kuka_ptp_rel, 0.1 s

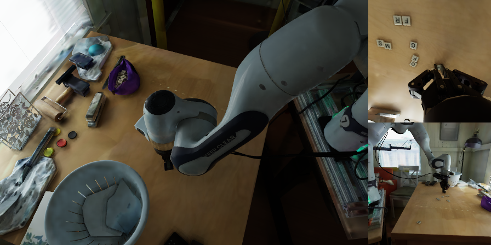R joints 20 40 -19 -111 22 149 -16, 613 13 14, 0 0 -100, -6 100 0, 17. Camera 586 342 821, -4 -50 -86, -100 10 0

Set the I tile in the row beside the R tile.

PTP_REL {A1 0.00, A2 -1.30, A3 -0.25, A4 -0.81, A5 -0.60, A6 -0.39, A7 -1.30}
GRIP(0.0)
